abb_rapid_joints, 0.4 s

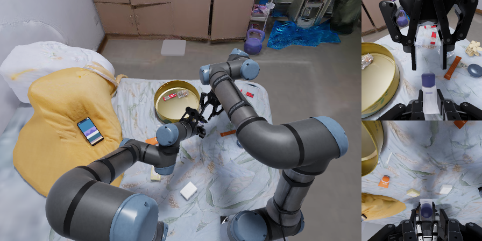R joints -75 -110 -85 -107 124 43, 473 -105 226, -56 42 -71, -61 -79 2, 44. L joints -104 -89 -139 1 74 17, 436 -77 193, 56 -43 -70, -61 -79 -1, 26. Camera -101 -11 1077, 54 2 -84, 4 -100 0
T_ROB_R: MoveAbsJ [-74.8,-109.7,-84.6,-106.7,123.8,43.5], vmax, fine, tool0;
T_ROB_R: g_MoveTo 43.8;
T_ROB_L: MoveAbsJ [-104.4,-89.3,-139.1,1.1,74.0,17.0], vmax, fine, tool0;
T_ROB_L: g_MoveTo 25.7;

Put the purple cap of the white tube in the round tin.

T_ROB_R: MoveAbsJ [-73.2,-108.6,-88.4,-103.0,123.7,45.1], vmax, fine, tool0;
T_ROB_R: g_MoveTo 4.0;
T_ROB_L: MoveAbsJ [-104.5,-89.3,-139.1,1.0,74.0,17.0], vmax, fine, tool0;
T_ROB_L: g_MoveTo 0.2;
